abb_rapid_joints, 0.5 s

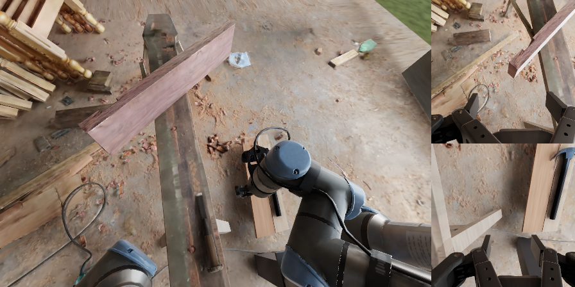R joints -36 -71 -146 -52 90 49, 268 -165 494, 0 0 -100, 6 -100 0, 56. L joints -45 -54 -110 -84 71 40, 376 372 851, 48 1 -88, 0 -100 -1, 88. Camera 153 20 1118, 45 -13 -89, -13 -99 8
T_ROB_R: MoveAbsJ [-36.4,-71.3,-146.4,-52.3,89.9,49.4], vmax, fine, tool0;
T_ROB_R: g_MoveTo 55.8;
T_ROB_L: MoveAbsJ [-45.1,-54.3,-110.2,-83.7,71.0,40.4], vmax, fine, tool0;
T_ROB_L: g_MoveTo 87.6;

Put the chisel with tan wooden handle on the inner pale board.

T_ROB_R: MoveAbsJ [-28.1,-65.6,-141.5,-62.8,89.9,56.8], vmax, fine, tool0;
T_ROB_R: g_MoveTo 56.0;
